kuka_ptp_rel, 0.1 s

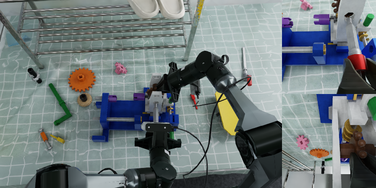R joints 15 105 -83 40 64 93, 362 -81 146, 4 60 -80, -100 7 0, 12. L joints -81 106 -73 61 64 -111, 221 -58 126, 76 -2 -65, -7 -100 -5, 25. Camera -8 -1 899, 43 -1 -90, -5 -100 -1

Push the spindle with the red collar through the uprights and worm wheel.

R: GRIP(0.0)
L: PTP_REL {A1 0.37, A2 0.39, A3 -0.56, A4 0.06, A5 0.50, A6 0.67}
L: GRIP(0.0)
